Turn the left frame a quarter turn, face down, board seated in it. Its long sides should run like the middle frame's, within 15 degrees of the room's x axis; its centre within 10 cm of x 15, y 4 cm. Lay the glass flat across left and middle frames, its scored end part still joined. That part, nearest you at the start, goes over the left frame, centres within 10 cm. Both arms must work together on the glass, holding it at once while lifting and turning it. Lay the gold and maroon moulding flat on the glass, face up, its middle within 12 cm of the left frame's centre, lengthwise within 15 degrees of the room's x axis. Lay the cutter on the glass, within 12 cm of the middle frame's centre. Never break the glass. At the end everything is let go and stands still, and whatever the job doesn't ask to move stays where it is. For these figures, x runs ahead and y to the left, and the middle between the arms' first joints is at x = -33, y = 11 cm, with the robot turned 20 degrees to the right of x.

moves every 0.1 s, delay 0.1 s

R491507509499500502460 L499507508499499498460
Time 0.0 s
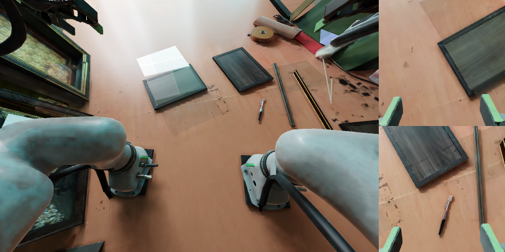C566 R599554347502587549600502491091e574511199 L417556360503588548600499495091e425511210

R481515518498499505460 L498513516499499495460
R472521527498499507460 L497519524498498493460
R475517525498499506460 L498516522499499493460
R474518527498499507460 L500517525498499493460
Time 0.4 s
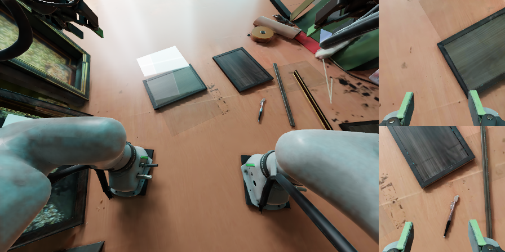C566 R595558350499588547600506492063e575508202 L416559363505588547600496497063e424508213

R472518529498499508470 L501517527499500492469
R469519533498499509481 L501517530499500491479
R476514526498499507491 L501512525499501493489
R475514528498499507500 L501512526499501493500
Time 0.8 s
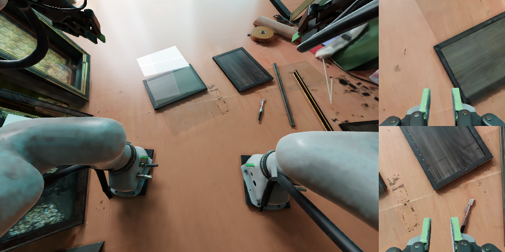C566 R587564357492589545599512493028e579501209 L415565368510588546599490499029e422502220

R474514531498499508500 L501513528499500492500
R470516534498499509500 L500515531499500491500
R476512528498500507500 L500511526499500493500
R476514530498500507500 L499513527499500493500
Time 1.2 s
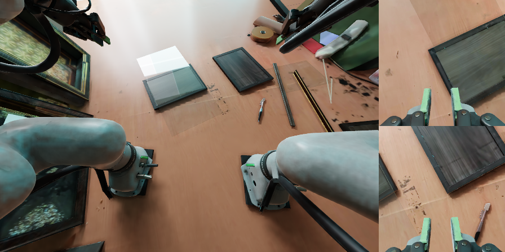C566 R580570364486589543598518495028e583495218 L415570374515588544598483501028e419496228

R474515532498500508500 L499514528499500493500
R470517535498499509500 L498517531499500492500
R477513528498499507500 L498513525499500494500
R477514530498499507500 L498515527499500493500
